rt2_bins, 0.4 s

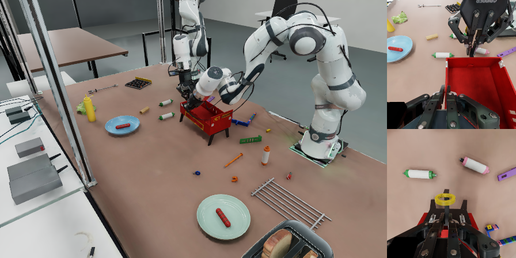R 303 -157 148, 1 19 -98, -100 5 0, 10. L 382 -49 138, -2 -60 -80, -100 5 -1, 5. Camera 1126 908 806, -53 -65 -55, -78 63 0

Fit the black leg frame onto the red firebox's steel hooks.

0 128 128 131 128 128 128 255 128 128 128 128 128 128 255
